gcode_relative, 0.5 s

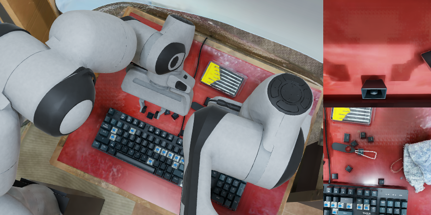R 332 -232 303, -1 2 -100, -3 -100 -2, 78. L 360 7 41, -75 7 -66, -9 -100 0, 29. Camera 117 -108 1166, 23 8 -97, 31 -95 0

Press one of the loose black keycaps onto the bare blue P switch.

T1 G91 G1 X0.0 Y0.0 Z0.0 A0.0 B0.0 C0.0 S78.0
T2 G91 G1 X0.2 Y0.4 Z-20.1 A0.0 B0.0 C0.0 S30.3
